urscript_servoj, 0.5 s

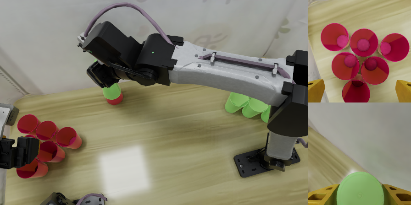R joints 56 113 105 -38 15 15, 335 114 216, 58 42 -70, 58 -82 -1, 44. L joints 30 59 59 -74 20 50, 194 358 183, 40 -17 -90, -39 -92 0, 77. Camera -5 61 713, 37 -10 -92, -25 -97 0
servoj([0.9843, 1.9771, 1.8384, -0.6655, 0.2611, 0.2643]) # right
rq_move(135) # right
servoj([0.5314, 1.0281, 1.0293, -1.2985, 0.3570, 0.8797]) # left
rq_move(46) # left

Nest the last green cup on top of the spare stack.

servoj([0.9853, 1.9796, 1.7802, -0.6090, 0.2649, 0.2640]) # right
rq_move(162) # right
rq_move(43) # left
